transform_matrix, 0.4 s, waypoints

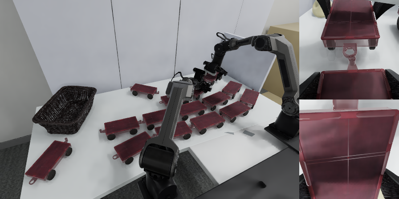R 495 -346 58, 23 -15 -96, 93 32 17, 74. L 449 -233 43, 36 -83 -43, -92 -38 -2, 75. Camera -229 435 569, 74 -33 -58, -41 -91 0
right matrix: -0.280 0.933 0.228 0.495 0.936 0.318 -0.153 -0.346 -0.215 0.170 -0.962 0.058; gripper: 0.074
left matrix: 0.143 -0.924 0.355 0.449 -0.404 -0.382 -0.831 -0.233 0.903 -0.025 -0.428 0.043; gripper: 0.075

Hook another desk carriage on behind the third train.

right matrix: -0.281 0.935 0.217 0.492 0.936 0.317 -0.152 -0.346 -0.211 0.160 -0.964 0.054; gripper: 0.062
left matrix: 0.143 -0.923 0.357 0.449 -0.404 -0.384 -0.830 -0.233 0.903 -0.025 -0.428 0.043; gripper: 0.062
